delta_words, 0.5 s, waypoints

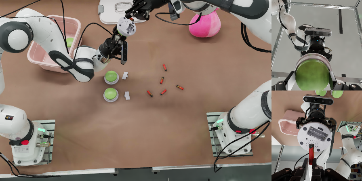R -34 692 614, -80 60 -4, 7 2 -100, 9. L -58 784 609, 51 -86 2, 0 3 100, 67. Camera 1195, -1 92 39, 100 1 0

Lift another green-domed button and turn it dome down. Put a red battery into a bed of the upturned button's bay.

R left 7 up 3 away 3 tipleft 1 close 9 L up 2 away 5 ccw 1 tipright 1 close 39
